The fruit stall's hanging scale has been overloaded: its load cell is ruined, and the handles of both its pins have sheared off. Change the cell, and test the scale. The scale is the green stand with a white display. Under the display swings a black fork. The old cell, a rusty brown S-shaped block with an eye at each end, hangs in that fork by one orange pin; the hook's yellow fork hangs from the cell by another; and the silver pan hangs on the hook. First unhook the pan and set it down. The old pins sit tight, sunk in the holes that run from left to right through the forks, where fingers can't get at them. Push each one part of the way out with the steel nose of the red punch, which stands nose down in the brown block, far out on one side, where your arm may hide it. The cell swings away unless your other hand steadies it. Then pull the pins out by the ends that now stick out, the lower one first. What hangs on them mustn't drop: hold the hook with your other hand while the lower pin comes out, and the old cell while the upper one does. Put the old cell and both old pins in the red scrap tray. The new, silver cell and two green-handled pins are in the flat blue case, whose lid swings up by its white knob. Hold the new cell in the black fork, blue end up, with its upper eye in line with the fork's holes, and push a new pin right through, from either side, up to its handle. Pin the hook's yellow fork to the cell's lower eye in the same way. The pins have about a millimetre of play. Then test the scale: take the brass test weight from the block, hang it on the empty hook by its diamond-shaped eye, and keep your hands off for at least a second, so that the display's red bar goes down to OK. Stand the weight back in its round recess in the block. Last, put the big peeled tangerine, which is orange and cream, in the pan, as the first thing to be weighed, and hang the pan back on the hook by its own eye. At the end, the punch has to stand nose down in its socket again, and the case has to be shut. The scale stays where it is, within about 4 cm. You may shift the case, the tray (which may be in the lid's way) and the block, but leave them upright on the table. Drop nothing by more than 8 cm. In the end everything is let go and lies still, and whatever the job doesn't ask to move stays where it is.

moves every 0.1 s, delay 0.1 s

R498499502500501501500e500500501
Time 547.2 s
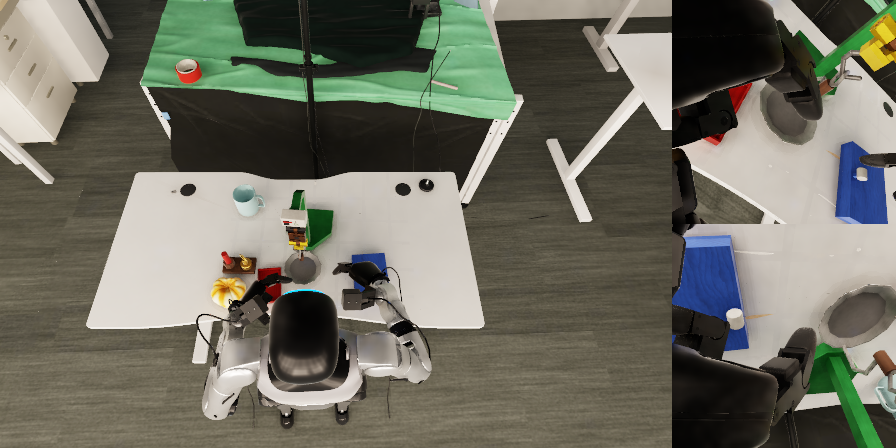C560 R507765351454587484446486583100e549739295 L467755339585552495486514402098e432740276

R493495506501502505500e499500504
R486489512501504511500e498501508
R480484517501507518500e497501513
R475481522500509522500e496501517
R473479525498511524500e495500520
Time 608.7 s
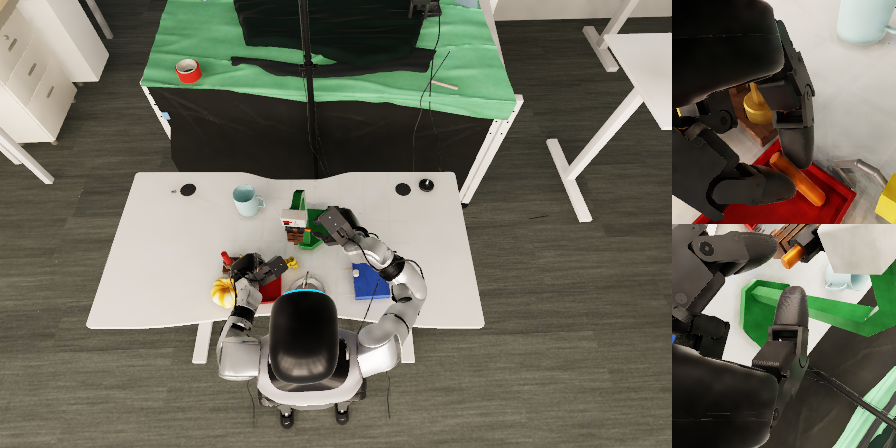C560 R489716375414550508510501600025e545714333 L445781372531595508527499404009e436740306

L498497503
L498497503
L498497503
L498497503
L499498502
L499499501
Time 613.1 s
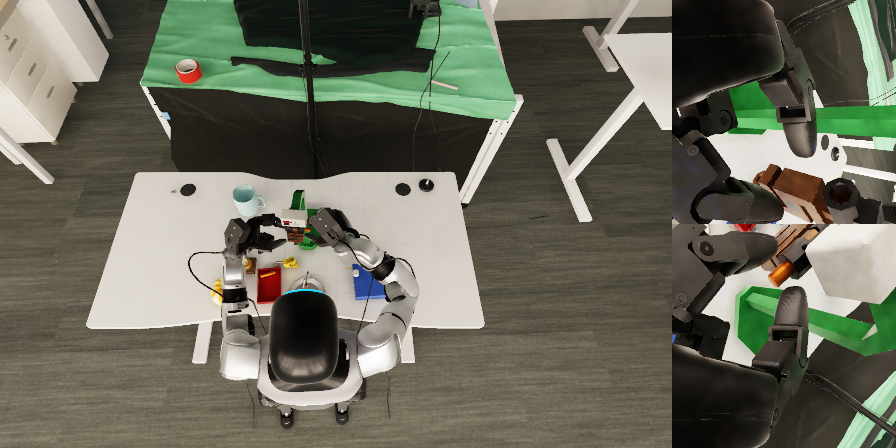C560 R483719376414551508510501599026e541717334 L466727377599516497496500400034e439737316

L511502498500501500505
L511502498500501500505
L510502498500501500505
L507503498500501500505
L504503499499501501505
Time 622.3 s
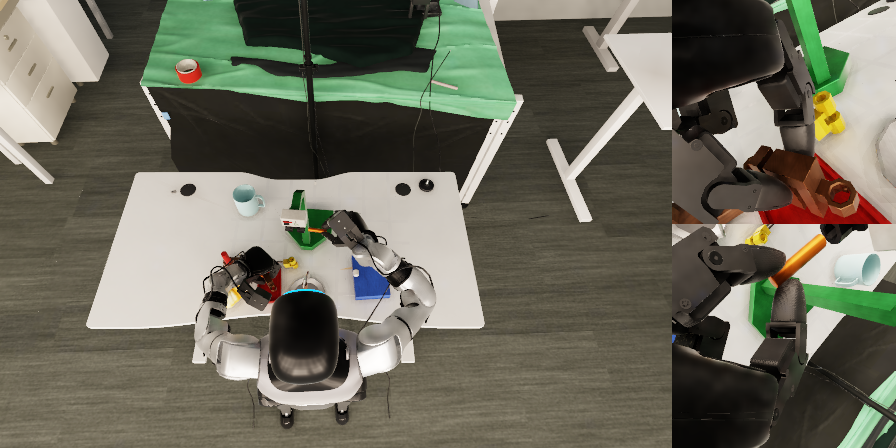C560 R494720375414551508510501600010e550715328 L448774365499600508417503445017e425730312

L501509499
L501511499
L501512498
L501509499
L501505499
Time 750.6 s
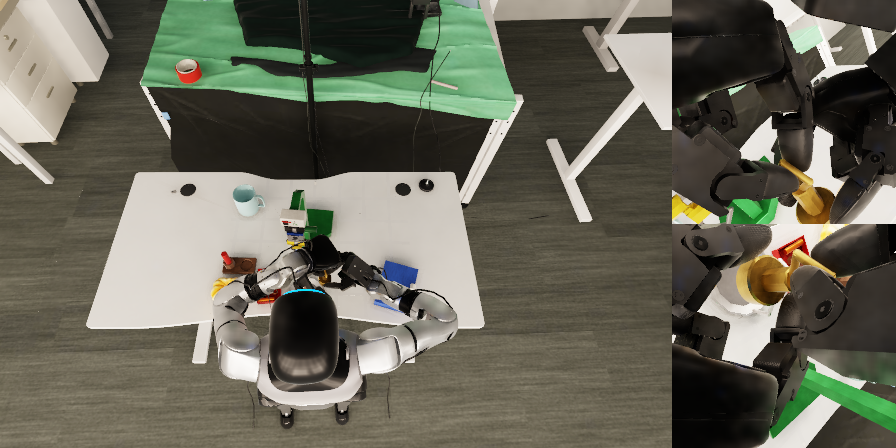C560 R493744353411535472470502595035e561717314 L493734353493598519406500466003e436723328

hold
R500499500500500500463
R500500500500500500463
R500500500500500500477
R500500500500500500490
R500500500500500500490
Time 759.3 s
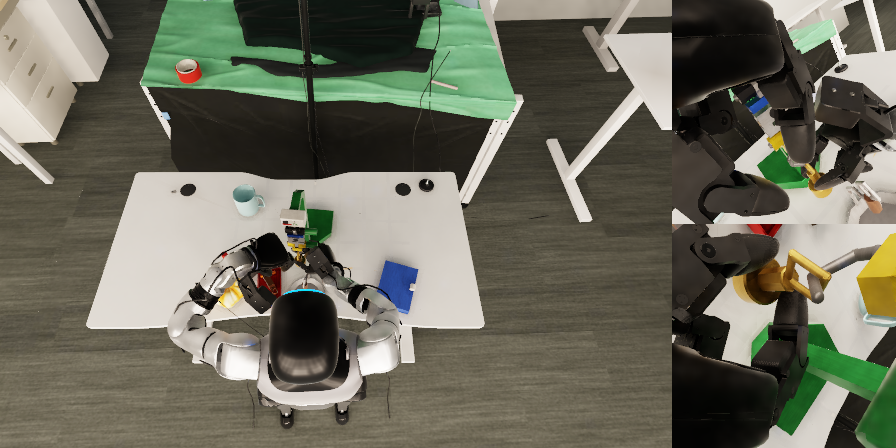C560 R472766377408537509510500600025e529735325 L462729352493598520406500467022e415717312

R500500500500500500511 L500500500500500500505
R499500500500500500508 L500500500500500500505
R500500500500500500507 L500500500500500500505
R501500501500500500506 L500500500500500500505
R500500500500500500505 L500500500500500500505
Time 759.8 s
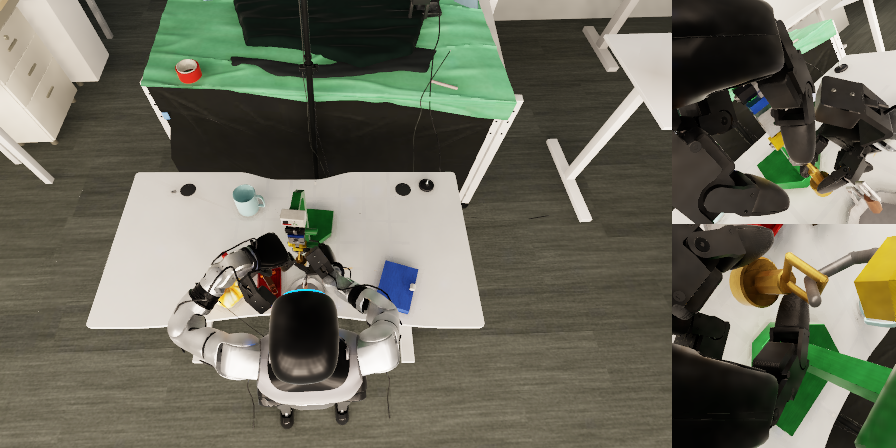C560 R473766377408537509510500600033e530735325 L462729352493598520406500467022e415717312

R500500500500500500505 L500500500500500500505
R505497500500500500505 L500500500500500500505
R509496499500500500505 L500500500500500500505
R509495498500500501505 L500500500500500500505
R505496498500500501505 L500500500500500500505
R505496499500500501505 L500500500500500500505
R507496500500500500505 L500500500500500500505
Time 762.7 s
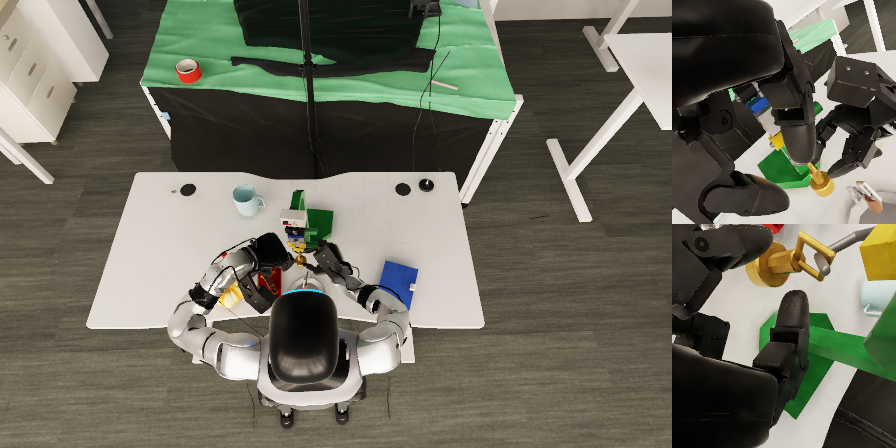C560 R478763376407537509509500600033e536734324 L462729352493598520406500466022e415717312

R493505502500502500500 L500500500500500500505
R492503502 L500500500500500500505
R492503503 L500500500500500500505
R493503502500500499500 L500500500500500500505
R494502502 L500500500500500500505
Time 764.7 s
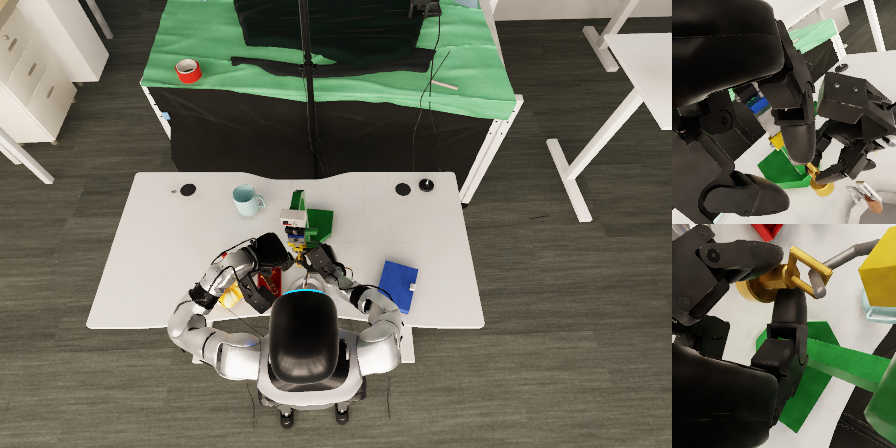C560 R474766377407537510511501599014e531735325 L462729352493598520406500466022e415717312

R500500500500500500490 L500500500500500500505
R500495500 L500500500500500500505
R500490500 L500500500500500500505
R500485499 L500500500500500500505
R503484500 L500500500500500500505
R507483500 L500500500500500500505
R510481500 L500500500500500500505
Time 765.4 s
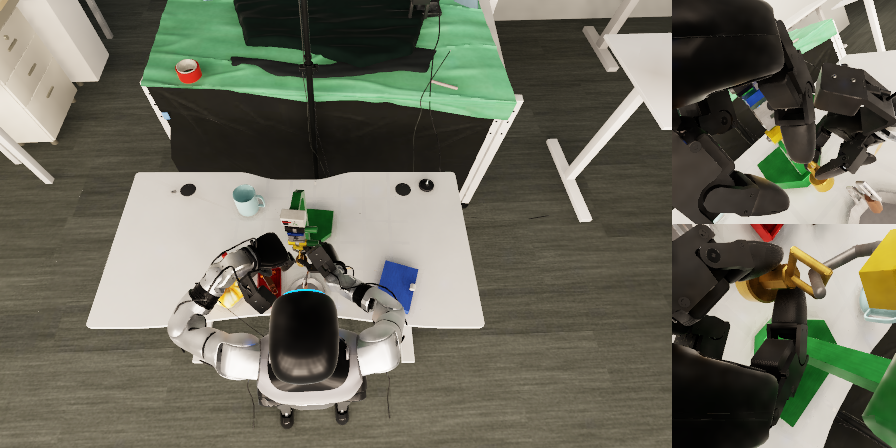C560 R475763376408539509510501599014e534733325 L462729352493598520406500466022e415717312

R513481499501500503490 L500500500500500500505
R514481499501500504490 L500500500500500500505
R517487498501500504490 L500500500500500500505
R520491497501499503490 L500500500500500500505
R517486486501494503490 L500500500500500500505
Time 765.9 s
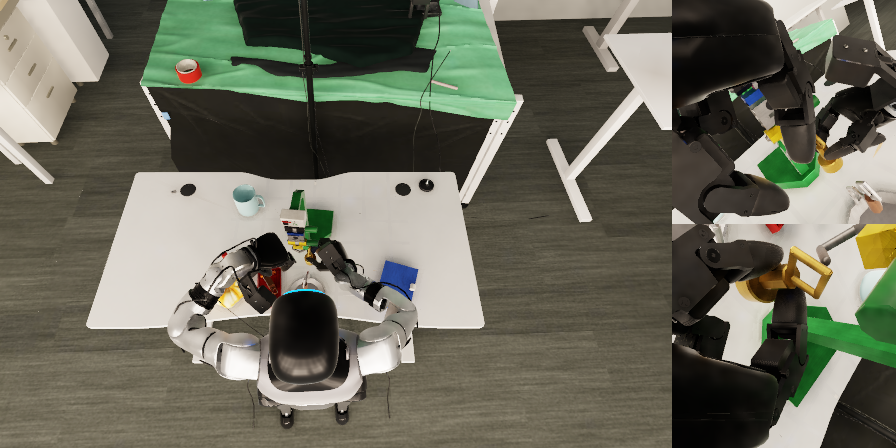C560 R483759376408539508510502599014e542730324 L462729352493598520406500466022e415717312

R512478475502488504490 L500500500500500500505
R507474470502486505490 L500500500500500500505
R504474468501485505490 L515498500500500500505
R504474468501484504490 L530497500500501500505
R504475469501484504490 L536498500501500501505
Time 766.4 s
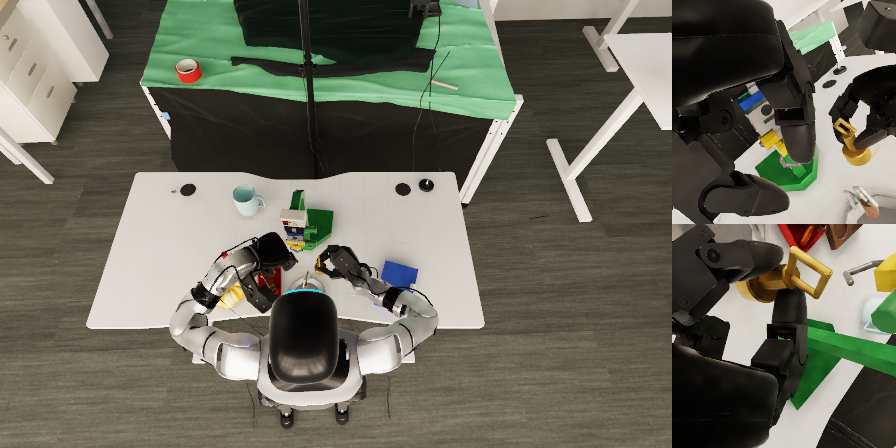C560 R489754366408540495495502600014e552726319 L463729352494598519406501467022e415717313

R504475472501484504490 L536501500500499501505
R504475475501485504490 L536500501500499501505
R505476480501486504490 L534500501500499502505
R503481487501491504490 L521501501500499502505
R500487495501496504490 L516502502500498502505
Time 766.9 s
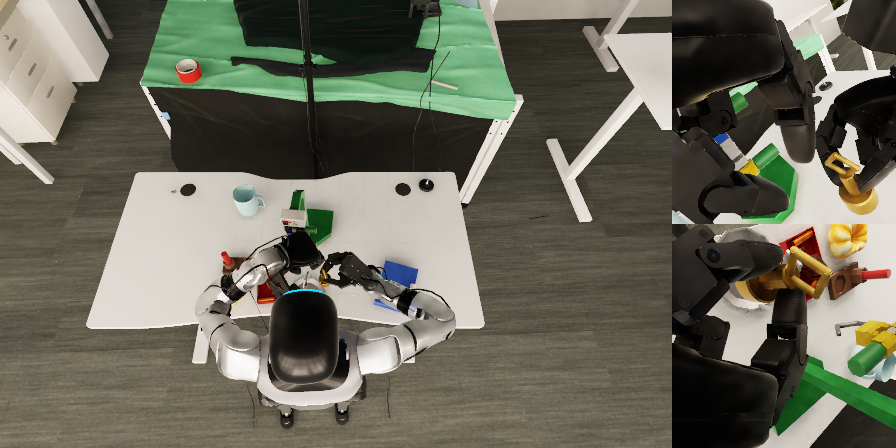C560 R493746353413539472470503595014e560718315 L482727352496598520405502470022e427720325

R499491500501499504490 L516501502500499501505
R500493502501500503490 L518499502500499501505
R500493502501501503490 L513500502500499501505
R500493503501501503490 L511500502501499501505
R500495502 L509500502501499501505
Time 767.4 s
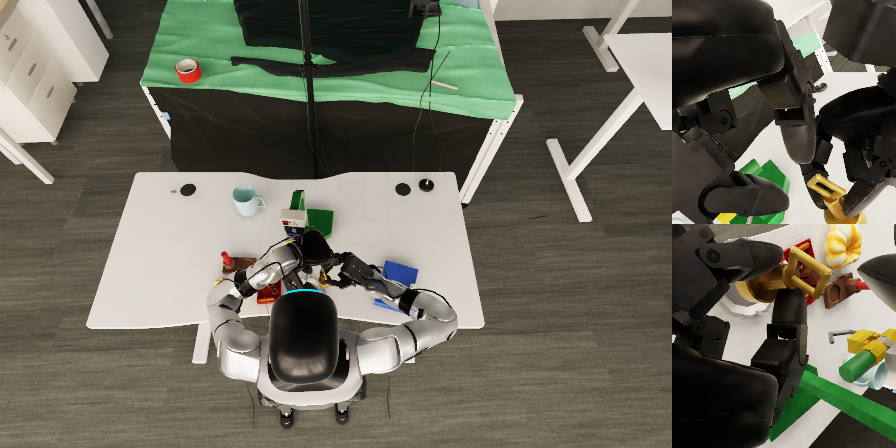C560 R493745352413538469467503595014e561717315 L489727352495598518405501469022e433719329

R500496501 L509500502501499501505
L508500502501500500505
L509500502502500500505
L508499502502500500505
L505499502502499500505
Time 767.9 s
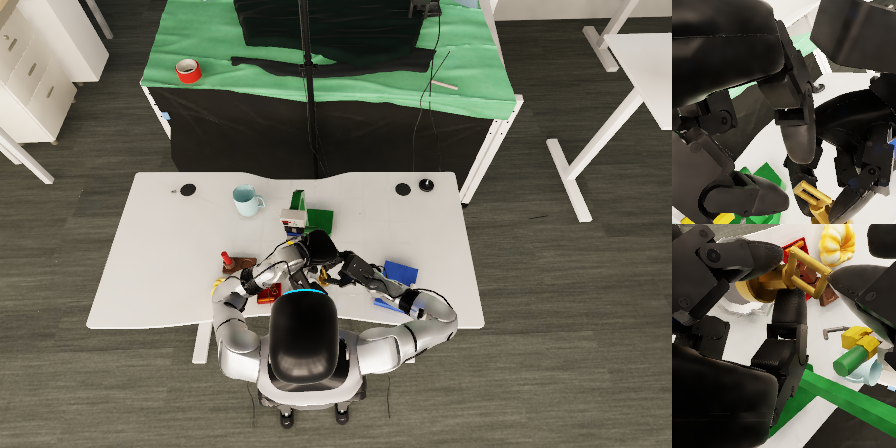C560 R493743353412536470468501595014e561717314 L493727353495598518405501469022e436719331

L502499501502499501505
L501499501501499501505
L501499501501500500505
L501499501502500500505
L501499501501500500505
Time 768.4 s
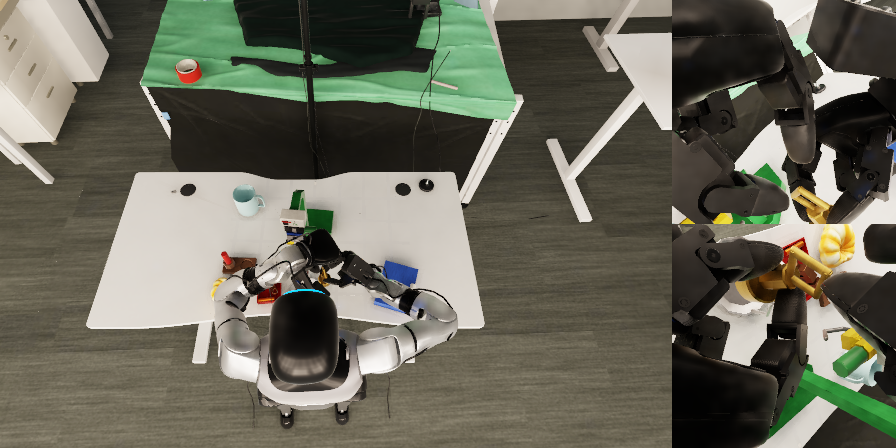C560 R493743353412536470468501595014e561717314 L493727353494598518405500469022e437719331

L501499500501500500505
L501500500500500500505
L500500500500500500505
L500500500500500500505
L500500500500500500505
L500506500500500500505
L500510500500500500505
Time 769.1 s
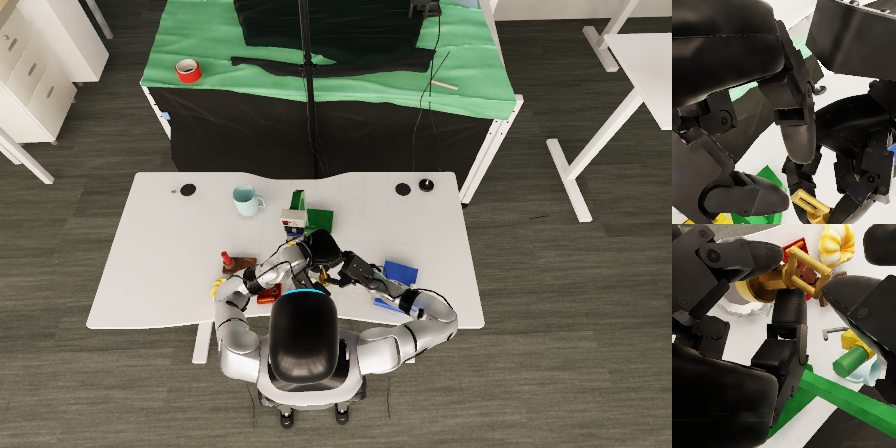C560 R493743353412536470468501595014e561717314 L494727353494598519405501469022e437719331

L500513499500500500505
L499509500500500500505
L499508500500500500505
L499508500500500500505
L498510500500499500505
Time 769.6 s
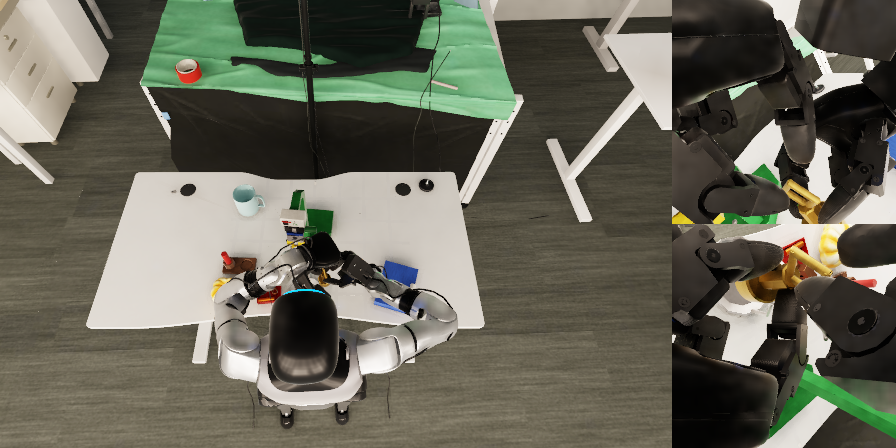C560 R493743353412536470468501595014e561717314 L494730353495598520405501469022e437721330

L498510500500499500505
L498509500500499501505
L499506500500500501505
L499504500500500500505
L499502500500500500505
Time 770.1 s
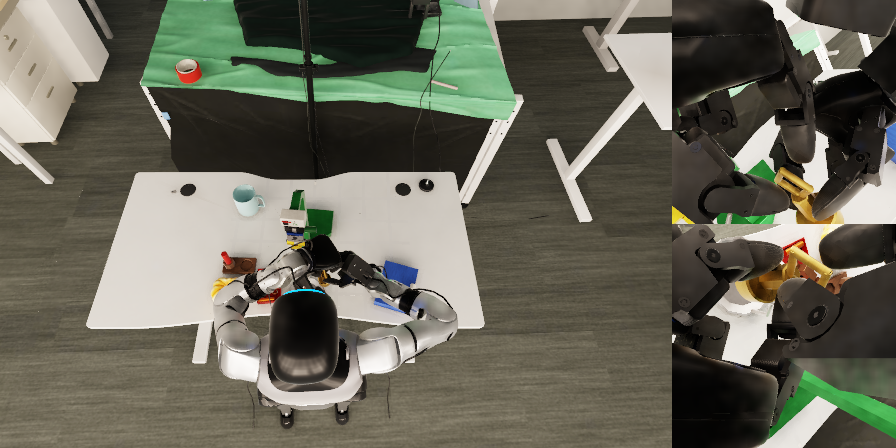C560 R493743353412536470468501595014e561717314 L494733353494598520405501468022e437723329

L499502500500500500505
L499502500500500500505
L499502500500500500505
L499501500499500500505
L499500500499500500505
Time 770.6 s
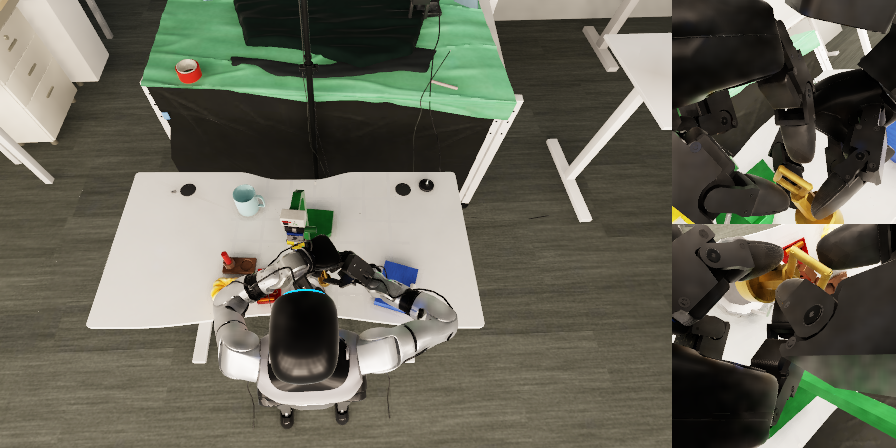C560 R493743353412536470468501595014e561717314 L494734353495598520405501468022e436723328

L500500499499500500475
L500500499500500500475
L500500500500500500485
hold
hold
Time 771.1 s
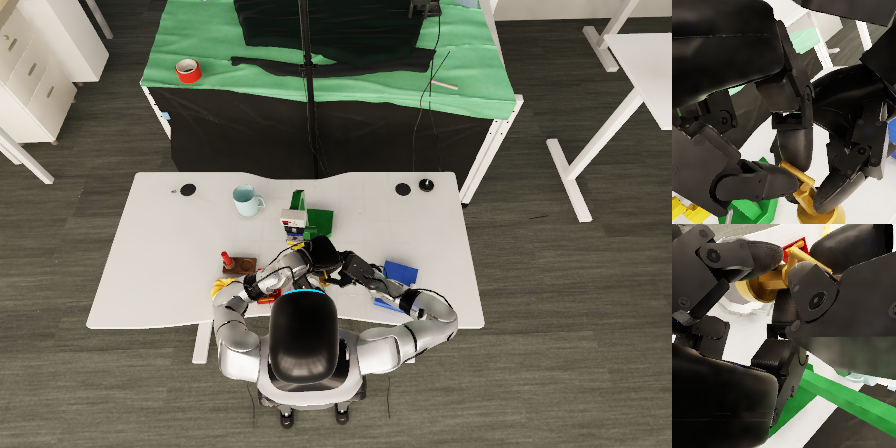C560 R493743353412536470468501595014e561717314 L493734353494598520405500468003e436723328

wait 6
R500501500500500500531
R500501500500500500531
R500501500500500500524
R502503501500501498516
R502503501500501498511
R502502501499501498508
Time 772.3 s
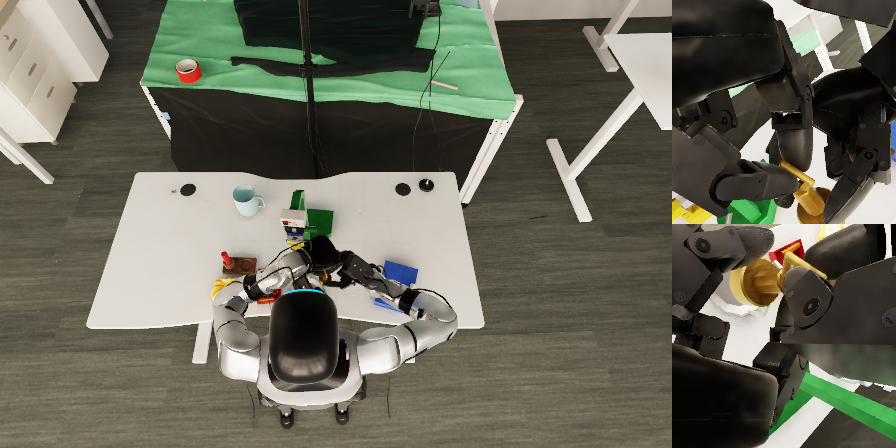C560 R493743353411535470468500595032e561717315 L493734353494598520405501468003e436723328

R501501500499500499507
R501501500500500500506
R500500500500500500505
R511497502500500500505 L485499499500497500500
R521494505500500500505 L470498499500494500500
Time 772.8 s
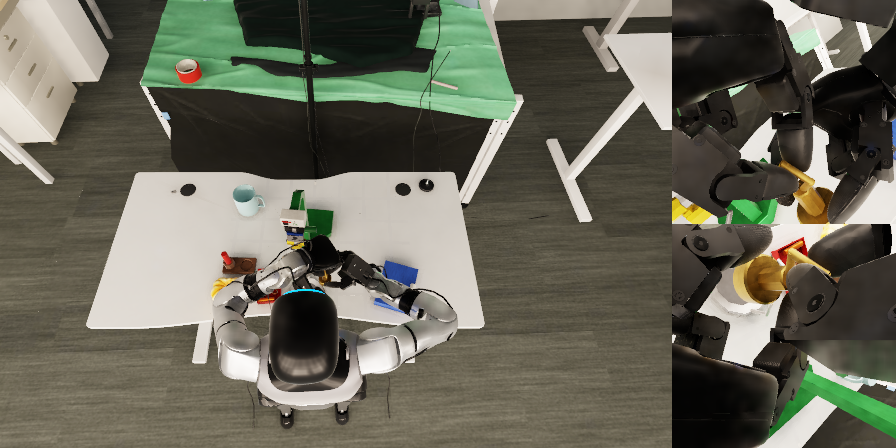C560 R493743353412536470468501595035e561716314 L493734353494598520405501468003e435723327

R526491507501500501505 L463496498500494500500
R530497502501500501505 L467498498500489499500
R535504497500500501505 L470501498501485498500
R527505497500500501505 L479502500501487499500
R513500500502500501505 L477503506502484500500
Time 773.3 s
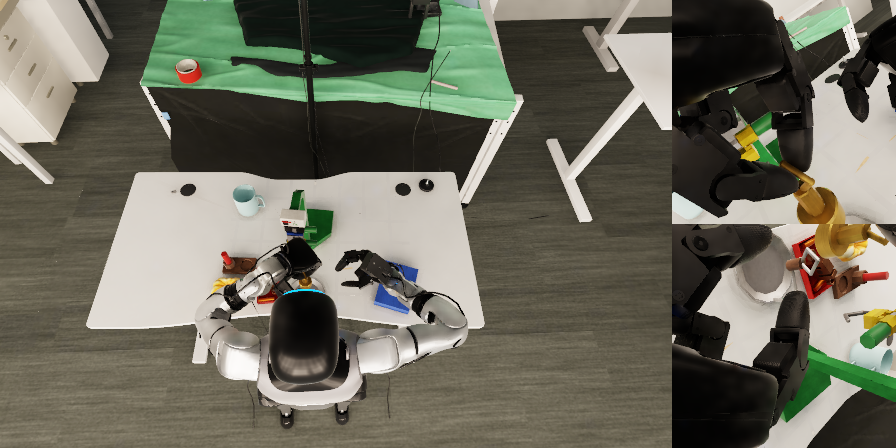C560 R506743353412537469468503595035e564712310 L478735352491598517412500453003e426724320

R504498501502500501505 L474505509502481500500
R502499501501501500505 L466510514501477500500
R502500501500501500505 L465510518502476500500
R502501501500501500505 L476506514502484500500
R502501501500500499505 L476507516502485500500
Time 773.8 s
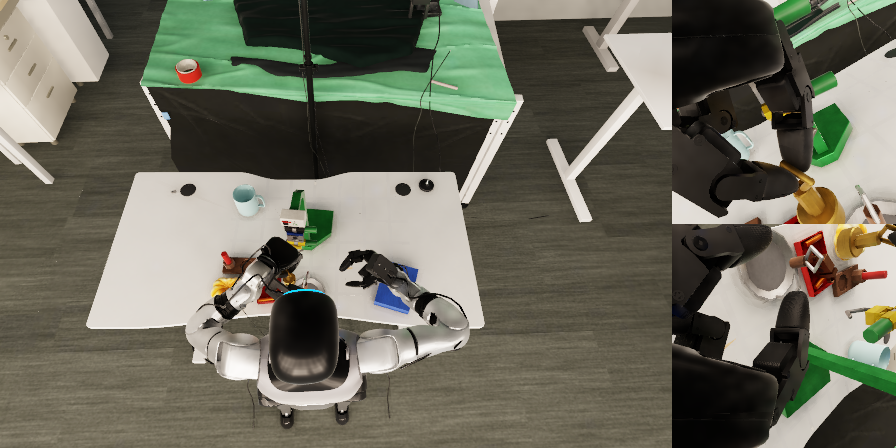C560 R508743353412536469468501595035e565711309 L466739356487598513429500430003e421726314

R502500501500500499505 L473510519502485500500
L471512519501484501500
L471512520502485501500
L469513522502486501500
L465515523501485502500
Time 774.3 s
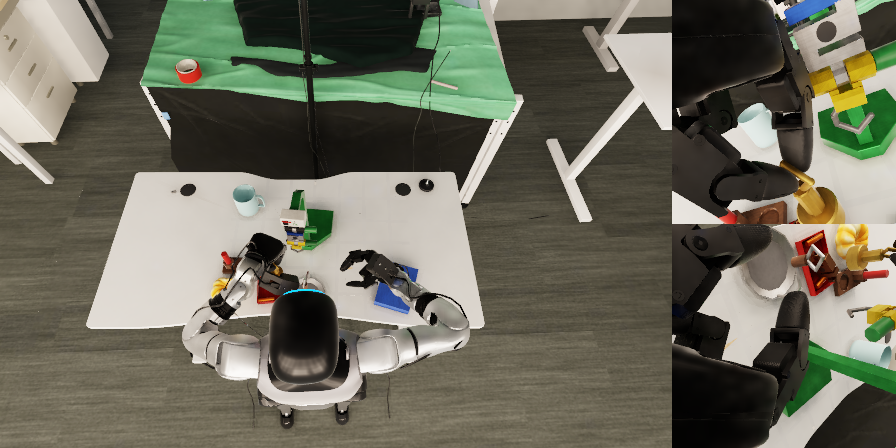C560 R508743353412536470468501595035e565711308 L456744363485598511445501416003e420726311

L475510516501489502500
L476511515500490501500
L472512518501490500500
L467515522500489500500
L476511516500492500500
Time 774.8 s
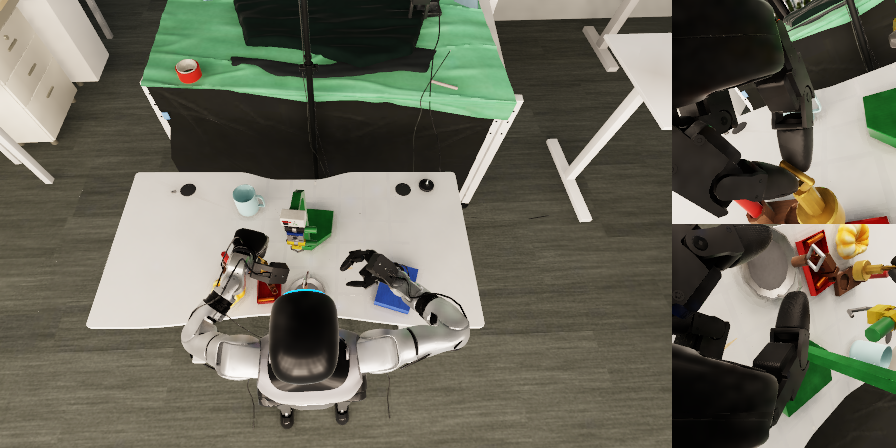C560 R508743353412537469468501595035e565711308 L444750371481598508461500408003e419726310

L476510516501492500500
L474511518501492500500
L470513520501491500500
L475510516501493500500
L483512511501496500500
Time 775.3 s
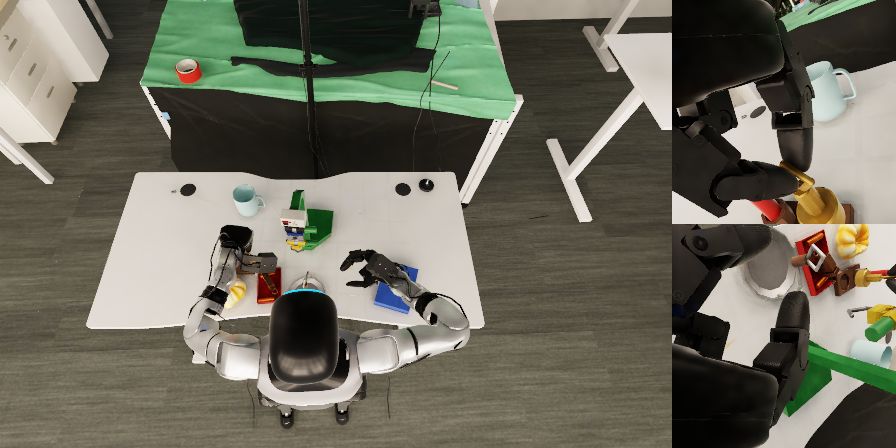C560 R508743353412537469468501595035e565711308 L432756378480598505473500404003e421726313

L490513508
L493513506501498500500
L494511504
L496508503
L498506503
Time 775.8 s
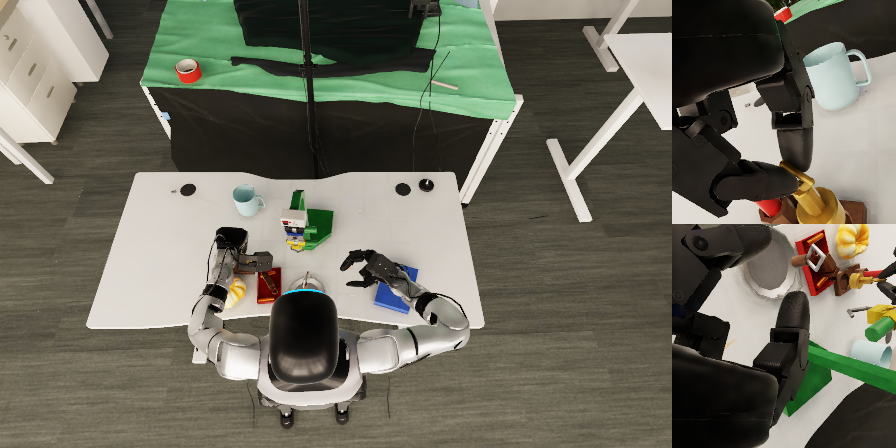C560 R508743353412537469468501595035e565711308 L428763380481598504477500403003e422727314

L499505502
L499505502
L499505502
L500506502
L499502502
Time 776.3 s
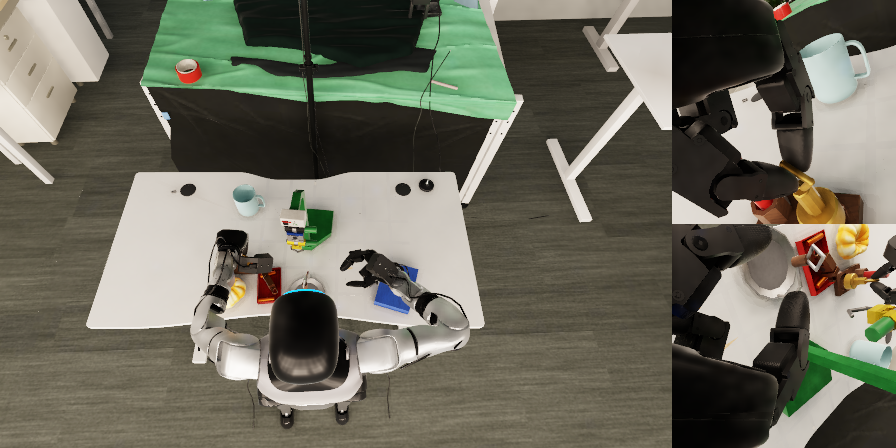C560 R508743353412537469468501595035e565711308 L428767380482598504478500403003e423727315

L499499502
L499497502
L499496502
L499496502
L499497502
L498497502
L498498501
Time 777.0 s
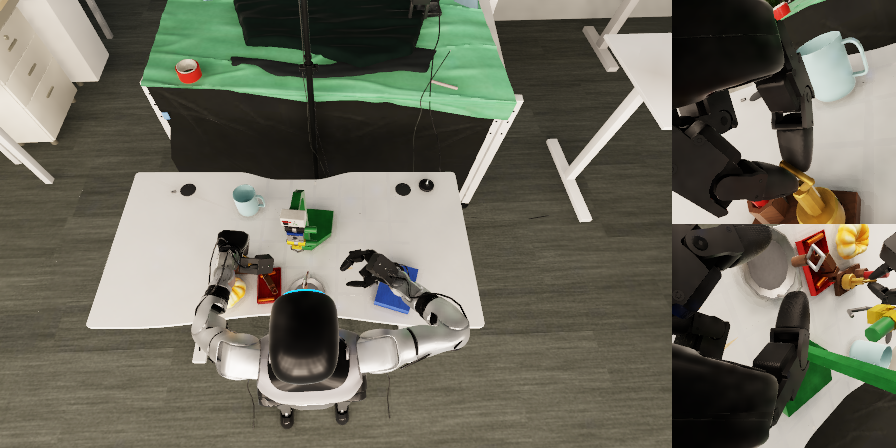C560 R508743353412537469468501595035e565711308 L428767380482598504477500403003e424728315

hold
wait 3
L500502499
L500504499500500501500
L500504499
L499504498
